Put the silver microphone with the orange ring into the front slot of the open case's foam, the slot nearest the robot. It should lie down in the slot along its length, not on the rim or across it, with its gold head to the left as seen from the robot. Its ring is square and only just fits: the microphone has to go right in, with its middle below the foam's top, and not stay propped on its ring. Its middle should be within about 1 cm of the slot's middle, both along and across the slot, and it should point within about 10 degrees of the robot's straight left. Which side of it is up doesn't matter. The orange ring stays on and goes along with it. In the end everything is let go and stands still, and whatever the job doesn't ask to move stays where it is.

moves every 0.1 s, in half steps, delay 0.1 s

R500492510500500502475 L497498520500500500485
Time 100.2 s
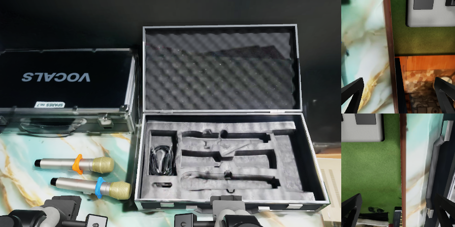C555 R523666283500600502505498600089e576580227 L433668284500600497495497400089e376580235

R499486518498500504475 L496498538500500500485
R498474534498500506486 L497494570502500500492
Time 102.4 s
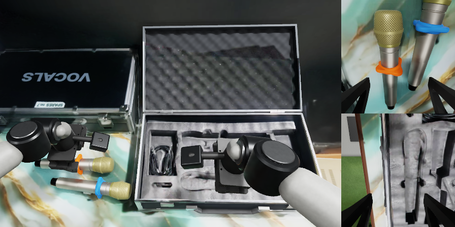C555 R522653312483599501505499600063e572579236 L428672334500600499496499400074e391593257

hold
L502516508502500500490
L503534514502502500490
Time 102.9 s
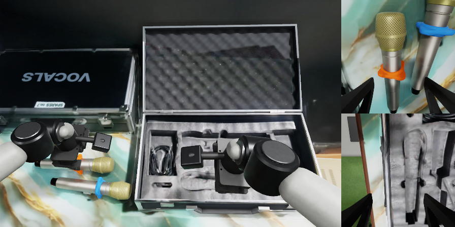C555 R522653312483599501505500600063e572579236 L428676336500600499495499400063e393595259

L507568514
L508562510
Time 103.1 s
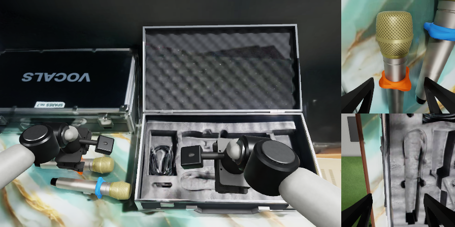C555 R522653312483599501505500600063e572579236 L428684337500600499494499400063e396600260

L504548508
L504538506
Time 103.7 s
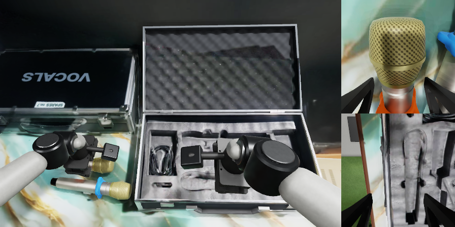C555 R522653312483599501505500600063e572579236 L429693338500600498493498400063e399606262

L498500504
L498500504
L498500504
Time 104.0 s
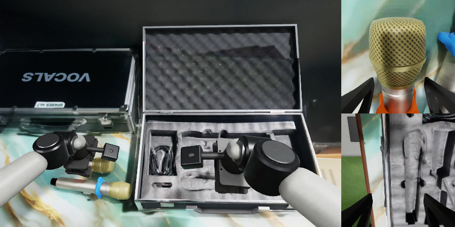C555 R522653312483599501505500600063e572579236 L429693338500600498493498400063e399606262

L498500502
hold
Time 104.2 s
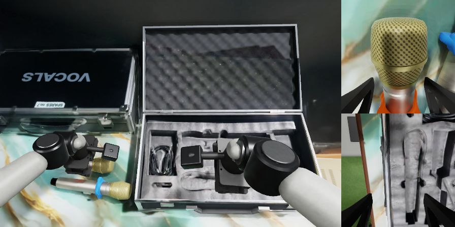C555 R522653312483599501505500600063e572579236 L429693338500600499493499400063e399606262

hold
R498500500500502506500 L498500500500502500460
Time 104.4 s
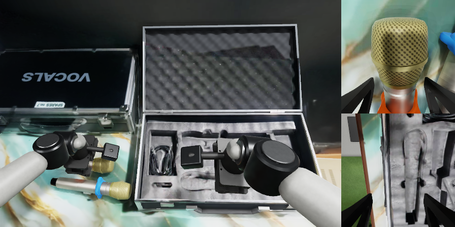C555 R522653312483599501505500600063e572579236 L429693338500600499493499400063e399606262

R494498500499502514500 L498500500500502500460
R494498502499502522500 L498476500500500502460
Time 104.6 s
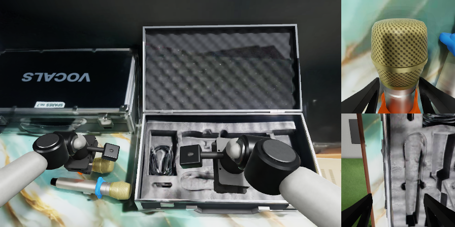C555 R521652311479598500504500600063e572580236 L429693338500600499493499400043e399606262

R500502504499506528500 L498452500500500502464
R500504504498508534500 L508416498500498494464
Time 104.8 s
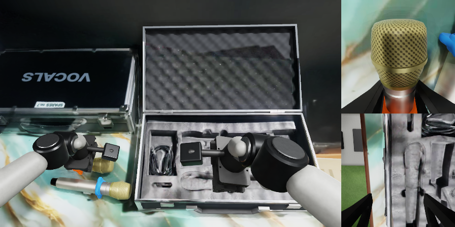C555 R519651312467595500504501600063e573581235 L429692337499600498492498400036e398604261

R496504502498506536500 L518382501499498486464
R494504502498506538500 L536370498499498472490
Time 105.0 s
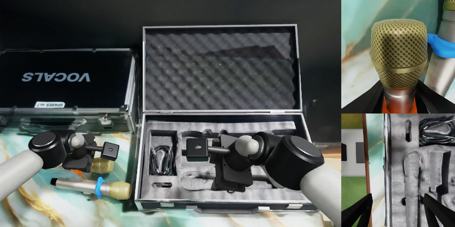C555 R517651312458591500505503600063e574582233 L431685336503600497493497400036e396602260

R492502502496506538500 L552374492496496462490
R496502502496508538500 L563400479494496454490
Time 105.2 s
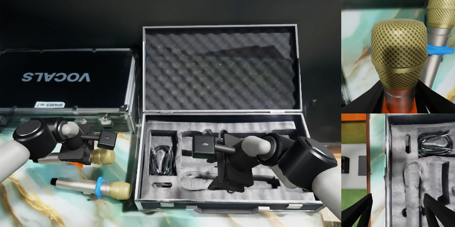C555 R515650313442582499506505600063e576584232 L438670336518598497494498400036e392596258

R494502502498506538500 L569416473492496452490
R494502502498506538500 L571424473492496450490
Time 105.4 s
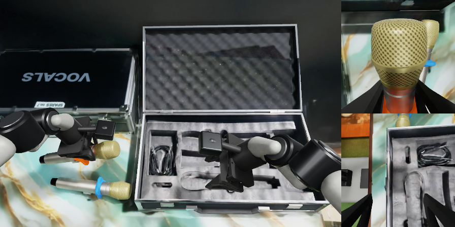C555 R514649313431572499506507600063e576587231 L445660333535594495496496400036e389595256

R494504502496508538500 L571428473492496450490
R492502502496506538500 L573434473492496450490
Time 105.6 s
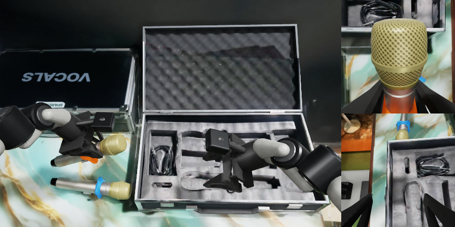C555 R513648314424564500506508599063e577589231 L451655332547588493496494400036e388595255

R492502502496506538500 L573434475494496450490
R490502500494504540500 L575440475494496450490
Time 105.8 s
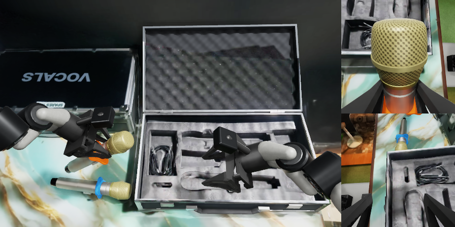C555 R512647315415553502508509599063e577592230 L458649329562578492497491400036e386597254

R484502499494502540500 L573446475492498450490
R484502501496504540500 L573452477492498448490
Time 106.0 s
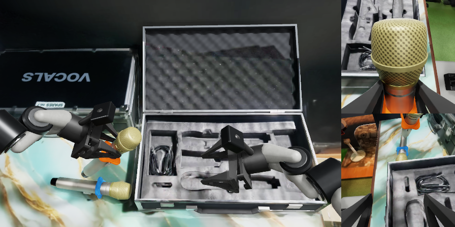C555 R511647315409541502507512599063e577596231 L465644327575566491497489401036e385600252

R482500501496504540500 L577454479494498448490
R480500501496504540500 L581456476494498448490
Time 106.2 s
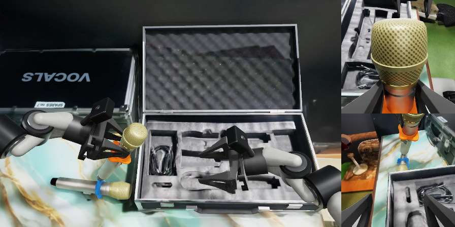C555 R509646316403524503507514599063e576602231 L473639325587548492498487401036e385605251

R478500501496504540500 L587454474492498446490
R452500502497502530500 L575454479494498452490
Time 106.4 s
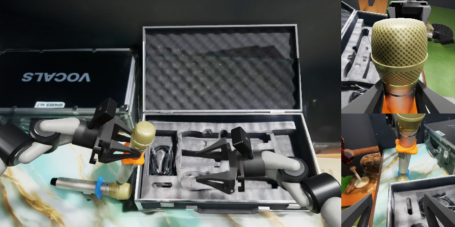C555 R507645316401510505506516599063e575607231 L481636323594532492497484401036e386611251

R428504501497500520500 L565458481496500458490
R424500503498500510500 L551462484496500466490
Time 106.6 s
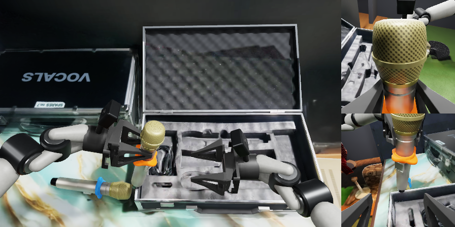C555 R504645317400504505506517598063e574610232 L485634322597522492496483402036e387616250

R428502499 L542462488499500472490
R446506496 L528468491499500480490
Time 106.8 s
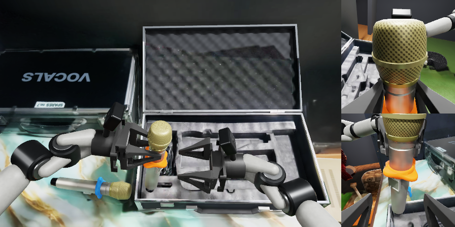C555 R495645317400500505505517598063e572613234 L490632320599511493495481402036e390620250

R456506496 L522472493501502484490
R470502499 L514476495502502490490
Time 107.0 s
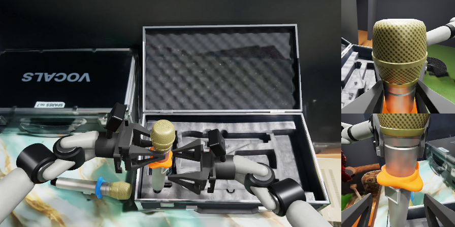C555 R491645317400499505505518598063e571615235 L492631320600507493495481402036e390622249

R478502499 L510480498502502494490
R486502499 L504482498
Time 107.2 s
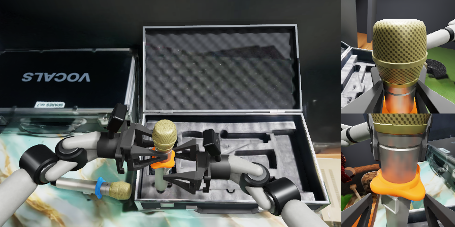C555 R490645317400499505505517598063e570615235 L493631319600506493494481402036e391623249

R492504496 L504482498
R494504496 L504482498
